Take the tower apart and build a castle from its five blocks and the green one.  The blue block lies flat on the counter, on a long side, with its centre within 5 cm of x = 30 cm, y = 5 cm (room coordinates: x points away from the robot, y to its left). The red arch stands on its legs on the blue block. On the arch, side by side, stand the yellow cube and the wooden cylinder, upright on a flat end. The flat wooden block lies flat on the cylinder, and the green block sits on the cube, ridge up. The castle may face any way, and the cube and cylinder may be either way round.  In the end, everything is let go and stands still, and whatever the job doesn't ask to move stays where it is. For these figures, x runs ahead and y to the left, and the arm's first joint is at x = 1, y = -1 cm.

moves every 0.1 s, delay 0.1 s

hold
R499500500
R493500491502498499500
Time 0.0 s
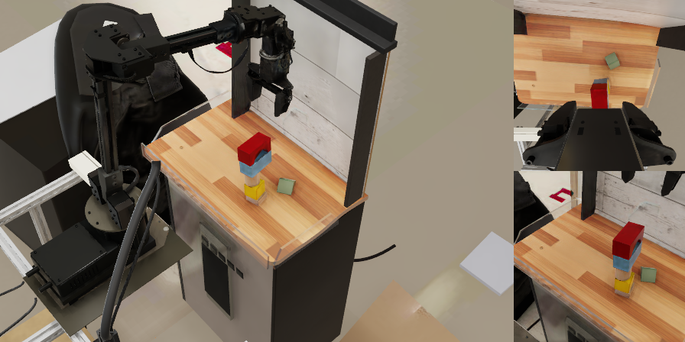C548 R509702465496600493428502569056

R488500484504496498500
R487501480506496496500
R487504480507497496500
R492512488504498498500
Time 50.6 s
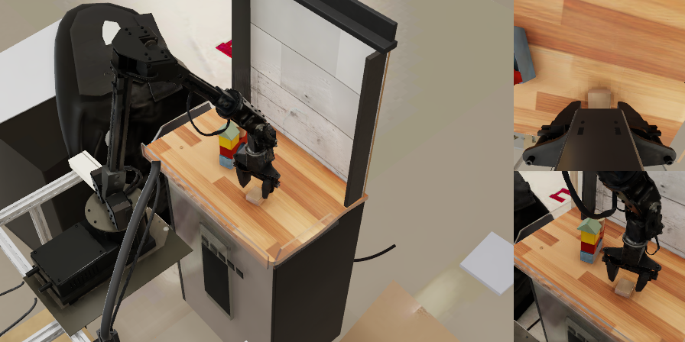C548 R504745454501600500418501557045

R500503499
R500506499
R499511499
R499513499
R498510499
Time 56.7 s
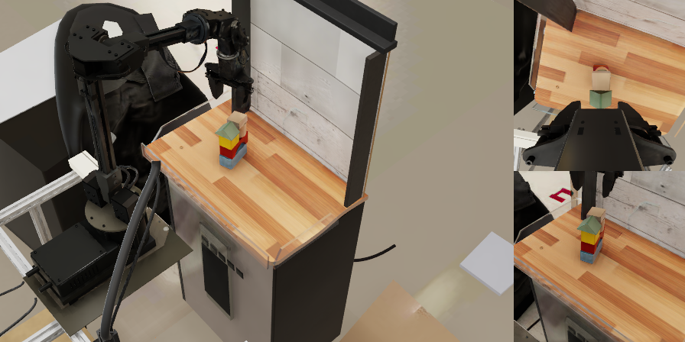C548 R491712481501600500414501551046

hold
hold
hold
hold
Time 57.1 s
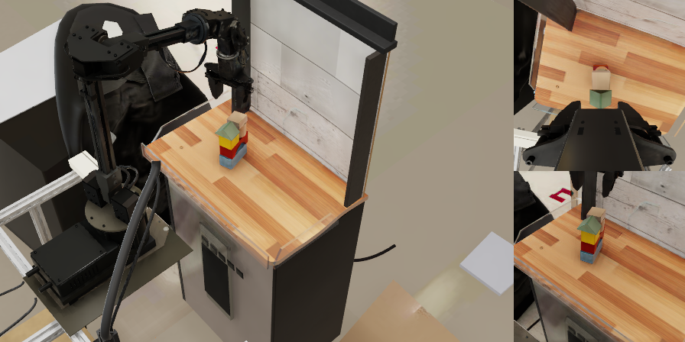C548 R491712480501600500414501551046

hold
hold
hold
hold
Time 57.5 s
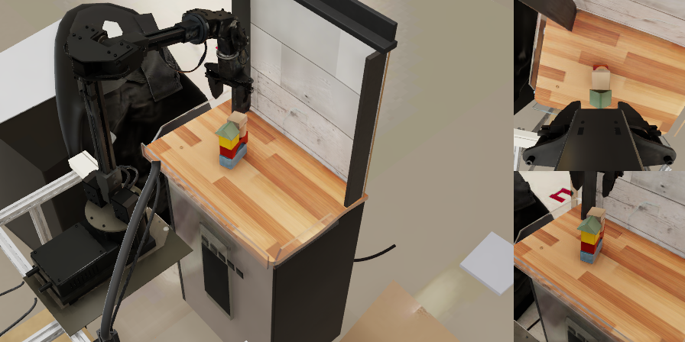C548 R491712480501600500414501551046

hold
hold
hold
hold
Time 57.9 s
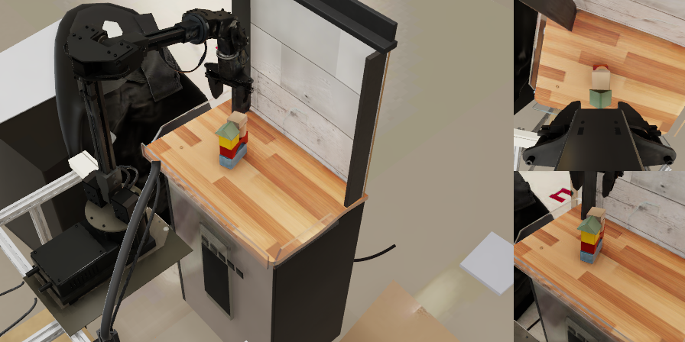C548 R491712480501600500414501551046

done
